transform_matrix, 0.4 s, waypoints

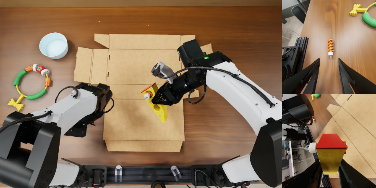R 252 -27 145, -20 67 -71, 64 -46 -62, 32. L 165 295 74, -19 67 -72, 97 3 -22, 44. Camera 65 30 788, 30 0 -95, -1 -100 0
right matrix: 0.741 0.640 -0.203 0.252 0.579 -0.458 0.674 -0.027 0.338 -0.617 -0.710 0.145; gripper: 0.032
left matrix: 0.127 0.974 -0.187 0.165 0.740 0.032 0.672 0.295 0.661 -0.224 -0.717 0.074; gripper: 0.044

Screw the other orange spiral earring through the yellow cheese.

right matrix: 0.742 0.639 -0.202 0.252 0.579 -0.459 0.674 -0.027 0.338 -0.617 -0.711 0.145; gripper: 0.020
left matrix: 0.165 0.963 -0.214 0.158 0.708 0.035 0.705 0.321 0.687 -0.268 -0.676 0.020; gripper: 0.045
